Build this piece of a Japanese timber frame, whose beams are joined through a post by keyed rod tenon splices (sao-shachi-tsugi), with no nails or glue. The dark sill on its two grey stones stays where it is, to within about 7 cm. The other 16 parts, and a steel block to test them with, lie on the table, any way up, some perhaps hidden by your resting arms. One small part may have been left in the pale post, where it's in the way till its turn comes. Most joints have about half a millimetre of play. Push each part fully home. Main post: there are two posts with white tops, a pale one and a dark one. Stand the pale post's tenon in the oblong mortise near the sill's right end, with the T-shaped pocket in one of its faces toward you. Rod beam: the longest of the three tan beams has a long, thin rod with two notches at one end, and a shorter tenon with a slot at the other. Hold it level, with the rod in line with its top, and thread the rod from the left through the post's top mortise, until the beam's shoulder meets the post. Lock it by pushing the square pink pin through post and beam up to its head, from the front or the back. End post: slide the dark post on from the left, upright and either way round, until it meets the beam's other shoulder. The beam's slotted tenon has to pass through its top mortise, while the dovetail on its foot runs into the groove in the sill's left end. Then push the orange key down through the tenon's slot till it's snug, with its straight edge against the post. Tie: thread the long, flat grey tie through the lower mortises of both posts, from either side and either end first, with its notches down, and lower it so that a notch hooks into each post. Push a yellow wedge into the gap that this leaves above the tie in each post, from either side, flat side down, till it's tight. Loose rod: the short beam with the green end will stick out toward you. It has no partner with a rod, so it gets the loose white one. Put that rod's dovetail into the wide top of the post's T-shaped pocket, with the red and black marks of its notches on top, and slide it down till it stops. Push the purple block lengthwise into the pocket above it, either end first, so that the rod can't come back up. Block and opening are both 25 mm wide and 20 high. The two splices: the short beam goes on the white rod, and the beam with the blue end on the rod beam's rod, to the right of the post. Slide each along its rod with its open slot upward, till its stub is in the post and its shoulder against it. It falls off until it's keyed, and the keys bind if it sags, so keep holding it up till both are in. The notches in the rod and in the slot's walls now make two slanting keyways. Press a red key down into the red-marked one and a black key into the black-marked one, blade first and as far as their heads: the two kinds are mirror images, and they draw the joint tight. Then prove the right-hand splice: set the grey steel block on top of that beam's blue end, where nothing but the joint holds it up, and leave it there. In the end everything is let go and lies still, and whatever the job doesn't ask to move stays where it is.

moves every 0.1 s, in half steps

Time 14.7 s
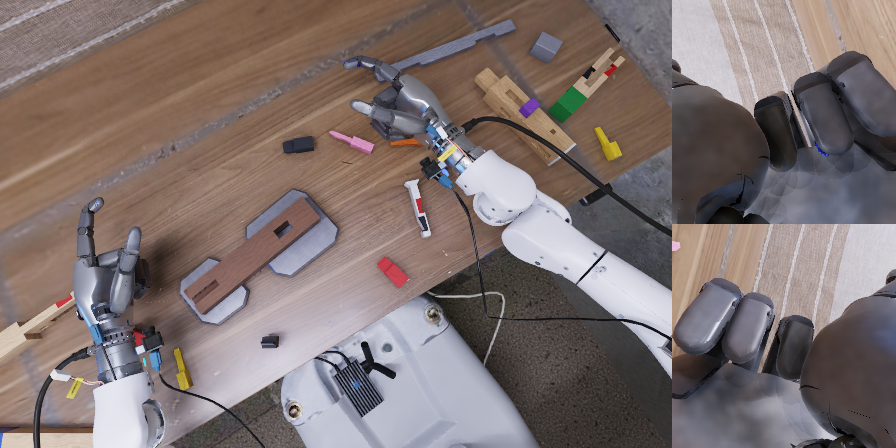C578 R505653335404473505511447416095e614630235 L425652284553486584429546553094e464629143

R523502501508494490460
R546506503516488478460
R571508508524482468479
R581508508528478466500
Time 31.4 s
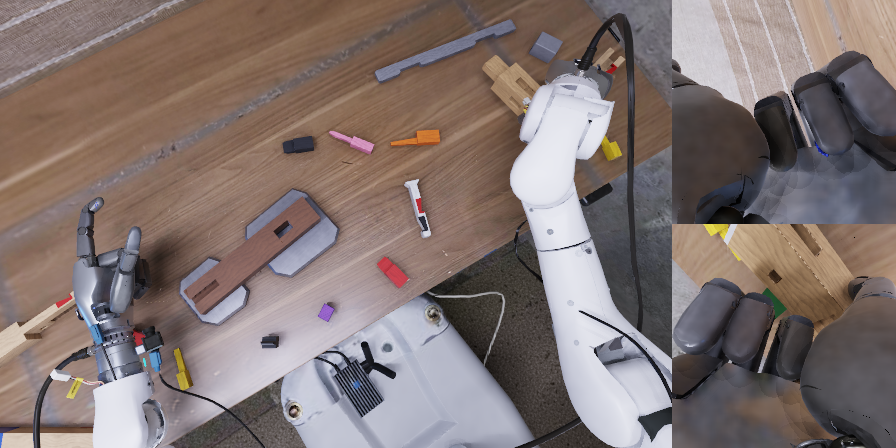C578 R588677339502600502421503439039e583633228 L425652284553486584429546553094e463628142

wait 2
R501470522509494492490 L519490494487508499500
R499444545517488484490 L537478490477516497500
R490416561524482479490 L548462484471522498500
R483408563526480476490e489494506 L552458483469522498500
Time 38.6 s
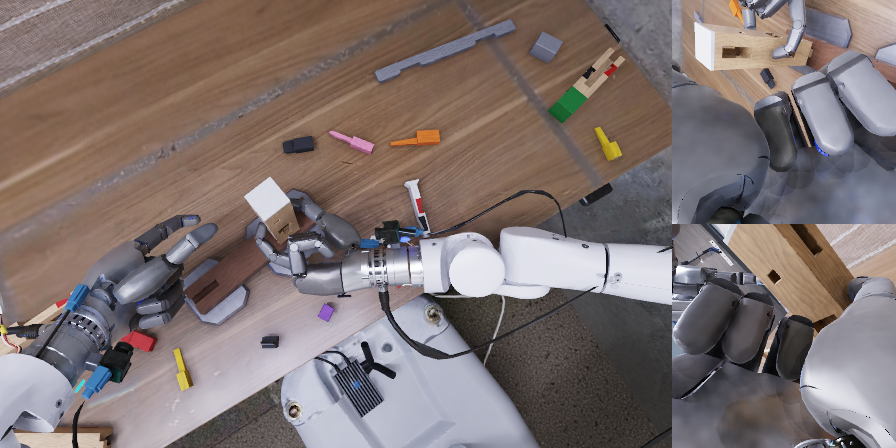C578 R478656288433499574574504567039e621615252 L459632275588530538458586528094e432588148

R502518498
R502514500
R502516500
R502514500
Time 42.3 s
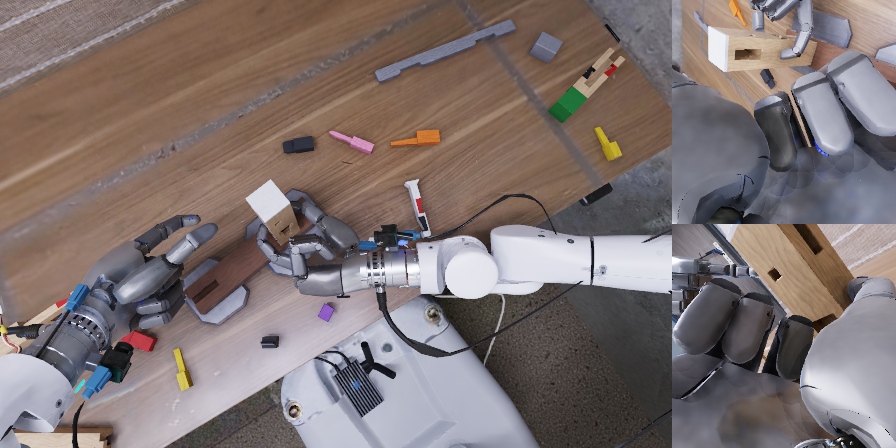C578 R478660288433496574574504567049e617612256 L459632275588530538458586528094e432588148

R502504500500500498523
R500502500500500498505
hold
hold
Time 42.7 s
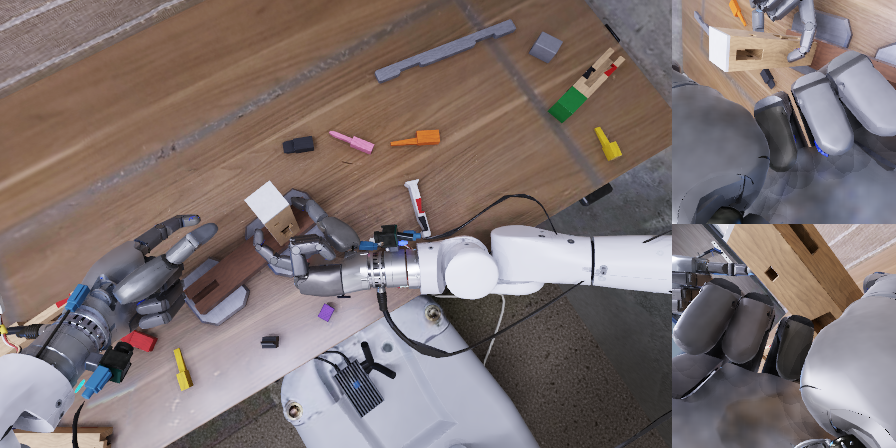C578 R478660288433497574574504567061e617612256 L459632275588530538458586528094e432588148

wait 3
R515500483
R530502467
R536506458
R534508458
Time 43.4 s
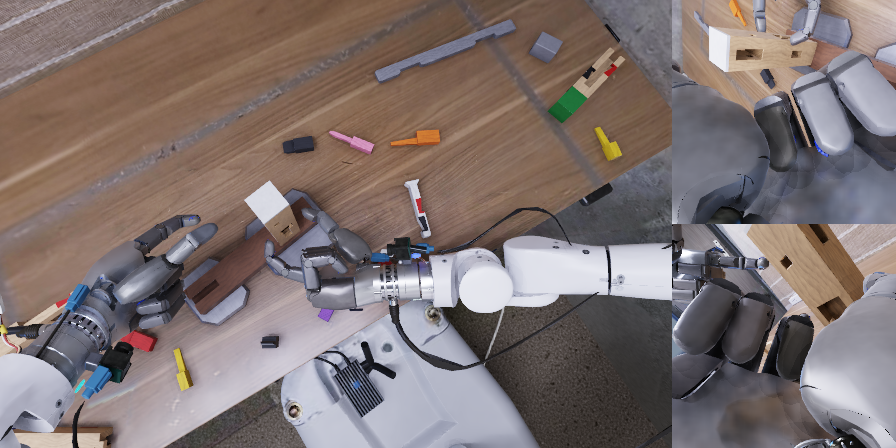C578 R483660283433496574574504567061e622611255 L459632275588530538458586528094e432588148

R526504468
R520504477
R510502488
R503502495
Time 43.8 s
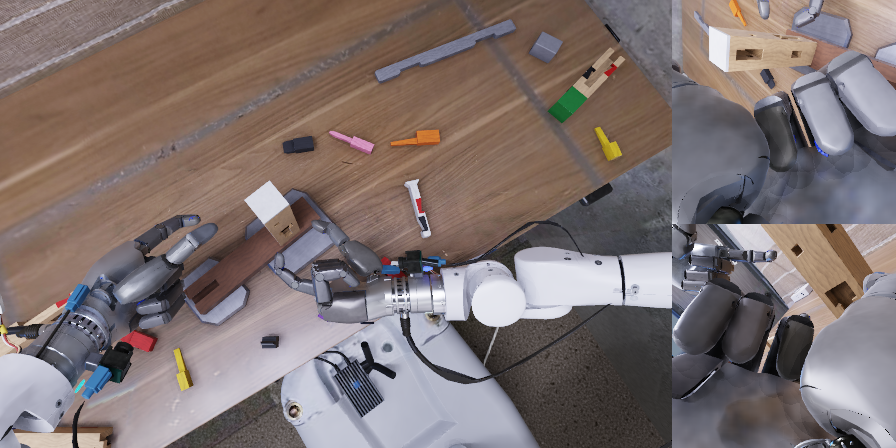C578 R486660279433497574574504567061e625610254 L459632275588530538458586528094e432589148

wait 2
L496500501e500500498
L482496510505498503500e502502498
L457492521510494508500e501506496
L437488530515492511500e503510493
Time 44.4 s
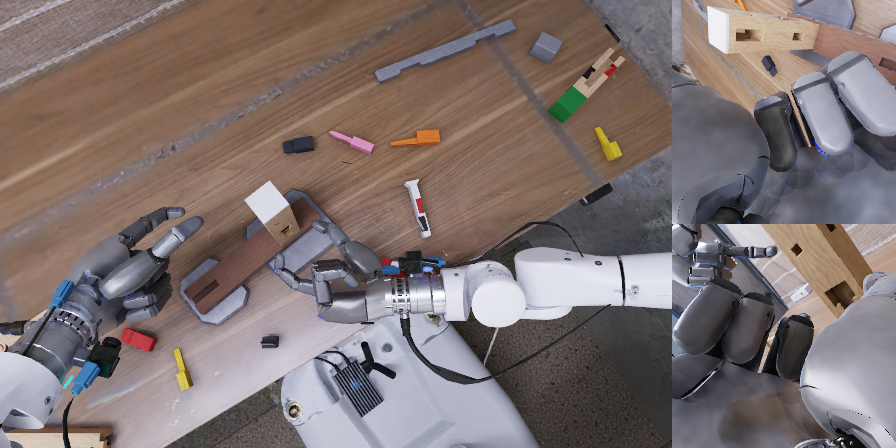C578 R486661279433497574574504567061e625610254 L453630277585532542454583532094e432589147

L421486533519490514500e505514493
L405484534522488518500e506516491
L392482529523486522500e508518490
L382480523522486528500e508520488
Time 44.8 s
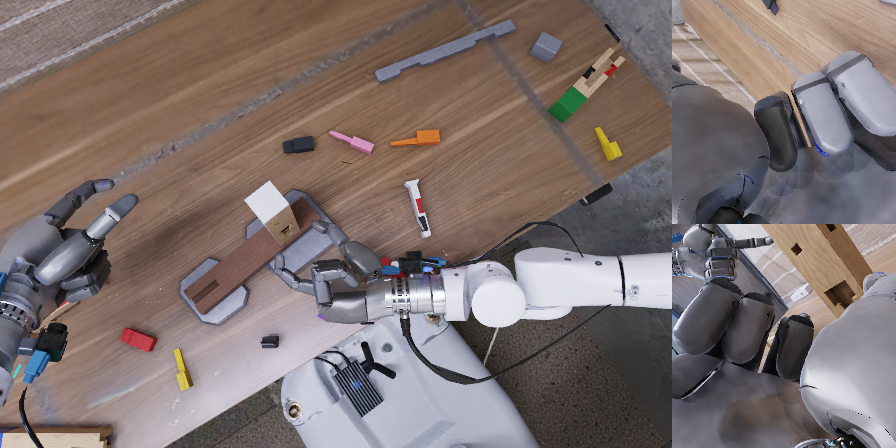C578 R486661279433497574574504567061e625610254 L432626284575537554438568539094e433592145

L376480514523488532500e510522488
L374482502521490532500e511524485
L375490487518492535500e511524483
L378498474513494540500e512524481
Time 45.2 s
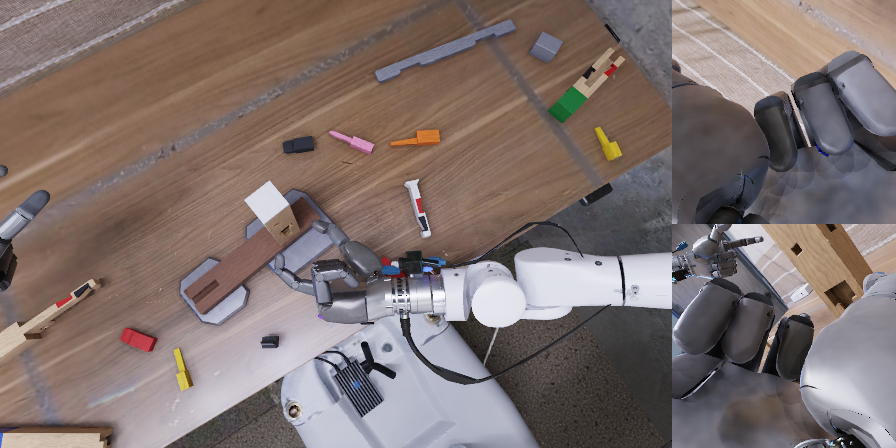C578 R486661279433497574574504567061e625610254 L410622285562546563422546543094e435595143

L386508463507496542500e512524481
L396522450502498540500e514524479
L406536440496500540500e514524477
L414552432490502539500e515524476
